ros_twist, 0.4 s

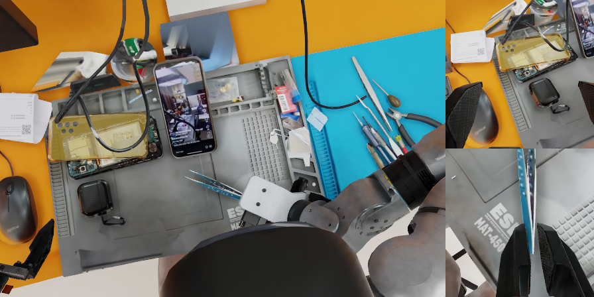R 125 -37 37, 36 48 -80, 81 -59 1, 9. L 162 273 173, 74 -33 -59, -38 -92 4, 82. Camera 104 18 698, 17 -4 -98, -21 -98 0

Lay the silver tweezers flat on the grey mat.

right_twist: {linear: {x: 0.001, y: 0.011, z: -0.015}, angular: {x: 0.00, y: 0.00, z: 0.00}}
right_gripper: {position: 0.000}
left_twist: {linear: {x: 0.000, y: 0.000, z: 0.000}, angular: {x: 0.00, y: 0.00, z: 0.00}}
left_gripper: {position: 0.082}
